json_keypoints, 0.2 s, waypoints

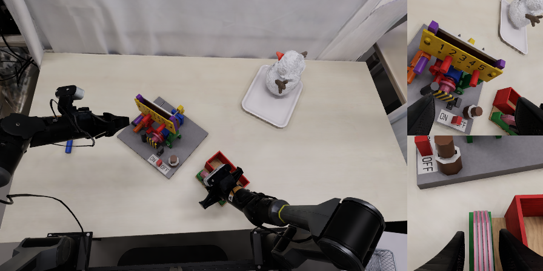R 202 -106 66, 53 45 -72, 66 -75 1, 30. L 304 161 257, 47 -63 -61, -31 -77 56, 70. Camera -3 0 859, 41 -11 -91, -2 -99 11
{"right": {"points": [139.4, -160.7, 152.7, 186.2, -87.5, 66.3, 218.8, -124.8, 66.6]}, "left": {"points": [247.4, 236.5, 330.9, 290.1, 126.0, 282.0, 317.9, 195.2, 232.2]}}

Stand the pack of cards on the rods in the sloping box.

{"right": {"points": [142.8, -156.5, 151.3, 191.3, -82.1, 66.8, 223.8, -120.0, 66.8]}, "left": {"points": [247.3, 236.7, 330.9, 289.8, 125.8, 282.7, 317.8, 194.9, 232.4]}}
